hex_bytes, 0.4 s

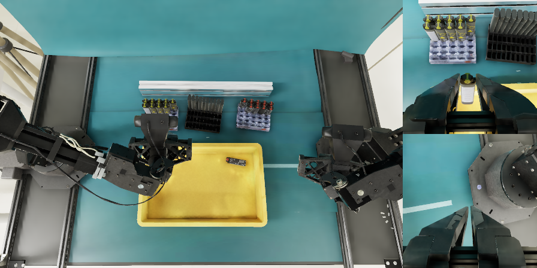R 341 634 122, 29 82 49, 96 -24 -17, 2. L -94 647 192, 1 71 70, 100 1 -2, 19. Camera 806, 1 96 29, 100 -1 0

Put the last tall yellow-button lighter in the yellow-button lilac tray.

800800800800800800FC18107DA82A7F78267FCF00
